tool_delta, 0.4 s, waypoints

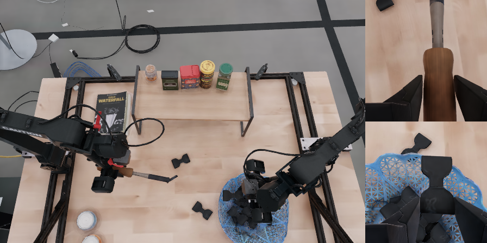R 186 924 171, -54 84 -1, -3 0 100, 32. L -196 877 238, 34 93 -15, -12 -11 -99, 30. Camera 1033, 0 91 42, 100 0 0

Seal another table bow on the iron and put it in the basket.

R422483511500500501488 L500500500500500500470
